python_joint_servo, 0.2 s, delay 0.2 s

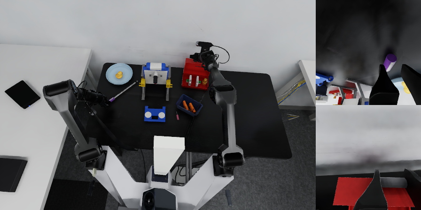R joints 8 150 -132 -16 35 23, 656 -235 140, 69 -6 -72, -9 -100 -1, 40. L joints 23 121 -50 -69 31 -53, 358 340 44, 36 -35 -86, 69 72 -1, 33. Camera -150 14 988, 46 1 -89, 5 -100 2
right.servo_j([0.147, 2.622, -2.303, -0.273, 0.605, 0.405])
right.gripper.move(0.040)
left.servo_j([0.409, 2.114, -0.875, -1.201, 0.537, -0.922])
left.gripper.move(0.033)

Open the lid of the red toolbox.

right.servo_j([0.152, 2.618, -2.288, -0.291, 0.599, 0.418])
right.gripper.move(0.054)
left.gripper.move(0.034)
